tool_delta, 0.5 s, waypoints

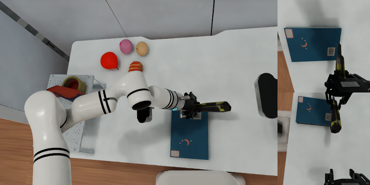R 224 717 177, -6 99 13, 1 -13 99, 48. L 4 780 184, 42 91 7, 3 -9 100, 25. Camera 919, -24 92 30, 97 26 0

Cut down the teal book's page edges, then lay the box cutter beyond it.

R500500500500500500499 L450504529500496498475
